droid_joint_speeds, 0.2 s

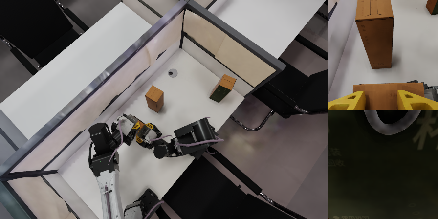R joints 62 98 7 66 53 19, 244 -52 70, 96 11 -26, 11 -99 2, 66. L joints -30 83 66 -31 42 37, 271 -52 233, 11 -83 -54, -99 -11 -3, 26. Camera 75 -30 1009, 17 -19 -97, -74 -67 0

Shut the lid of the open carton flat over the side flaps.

[0.00, 0.00, 0.00, 0.00, 0.00, 0.00, 0.33, 0.09, -0.09, 0.31, -0.48, 0.06, 0.08, 0.71]
